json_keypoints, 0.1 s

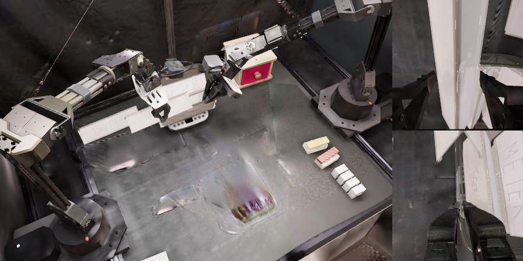R 197 -8 117, 3 71 -71, 100 -5 -1, 3. L 199 155 154, -6 -16 -99, 100 3 -7, 62. Camera -388 331 928, 50 -26 -82, -46 -89 0
{"right": {"points": [193.6, -93.3, 201.8, 185.5, -8.0, 117.0, 208.4, -9.0, 116.8]}, "left": {"points": [206.8, 173.9, 271.9, 239.7, 156.4, 150.8, 158.3, 153.8, 156.5]}}

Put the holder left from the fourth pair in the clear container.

{"right": {"points": [193.6, -93.2, 201.8, 186.9, -7.9, 117.0, 206.9, -8.8, 116.9]}, "left": {"points": [241.0, 169.1, 278.3, 252.1, 148.8, 158.8, 212.0, 148.3, 162.0]}}
